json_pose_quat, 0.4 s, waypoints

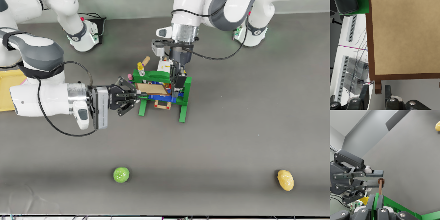R 572 -59 457, -21 87 -44, 72 -16 -68, 4. L 542 48 411, 72 -16 -68, -69 -23 -68, 22. Camera 827 39 1061, -32 -4 -95, 0 100 -4
{"right": {"position": [0.572, -0.059, 0.457], "rotation": [0.514, -0.753, -0.392, -0.125], "gripper": 0.004}, "left": {"position": [0.542, 0.048, 0.411], "rotation": [0.186, -0.698, 0.593, -0.357], "gripper": 0.022}}

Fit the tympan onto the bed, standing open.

{"right": {"position": [0.572, -0.060, 0.457], "rotation": [0.514, -0.753, -0.391, -0.126], "gripper": 0.000}, "left": {"position": [0.485, 0.060, 0.452], "rotation": [0.169, -0.727, 0.569, -0.345]}}
